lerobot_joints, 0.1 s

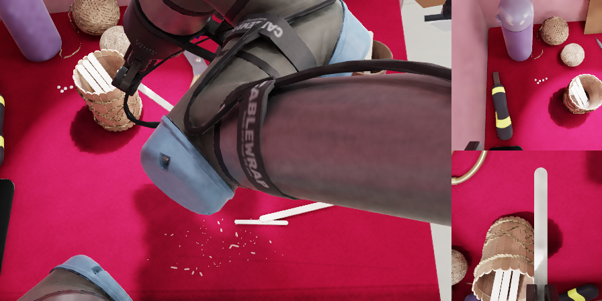R joints -31 -102 -114 -23 96 -191, 418 179 178, 16 47 -87, -95 32 0, 8. L joints -45 -55 -111 -86 72 40, 370 364 409, 45 -1 -89, 3 -100 3, 87. Camera -1 -2 700, 50 9 -86, 5 -100 -8
{"right_j1.pos": -31.5, "right_j2.pos": -102.2, "right_j3.pos": -114.0, "right_j4.pos": -23.0, "right_j5.pos": 95.5, "right_j6.pos": -191.0, "right_grip.pos": 9, "left_j1.pos": -45.0, "left_j2.pos": -54.5, "left_j3.pos": -110.9, "left_j4.pos": -85.9, "left_j5.pos": 72.4, "left_j6.pos": 39.8, "left_grip.pos": 100}

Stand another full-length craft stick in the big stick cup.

{"right_j1.pos": -31.6, "right_j2.pos": -104.4, "right_j3.pos": -114.7, "right_j4.pos": -12.0, "right_j5.pos": 94.0, "right_j6.pos": -186.1, "right_grip.pos": 0, "left_j1.pos": -45.0, "left_j2.pos": -54.5, "left_j3.pos": -110.9, "left_j4.pos": -85.9, "left_j5.pos": 72.4, "left_j6.pos": 39.8, "left_grip.pos": 100}
